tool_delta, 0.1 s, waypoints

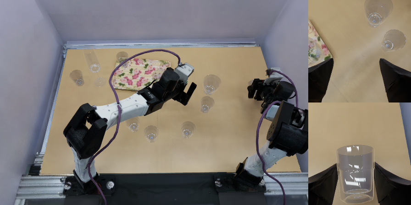R 472 887 585, -3 36 93, 100 2 3, 58. L 112 806 527, 58 46 67, 76 1 -66, 83. Camera 972, -1 87 49, 100 1 0

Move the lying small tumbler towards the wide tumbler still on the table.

R505486487509503495494 L502514483498505499501
